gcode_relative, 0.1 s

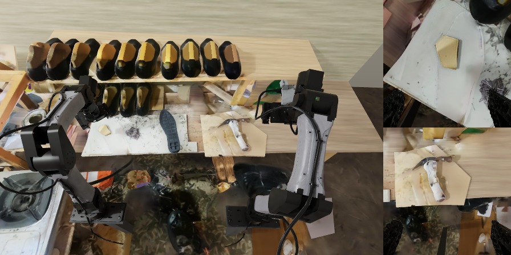R 280 -350 324, 48 2 -88, 0 -100 -2, 94. L 362 369 137, 19 15 -97, 64 -77 0, 85. Camera -159 -49 917, 54 0 -84, 2 -100 2

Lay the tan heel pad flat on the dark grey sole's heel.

T2 G91 G1 X1.8 Y1.8 Z-10.2 A-0.2 B0.3 C0.8 S79.9
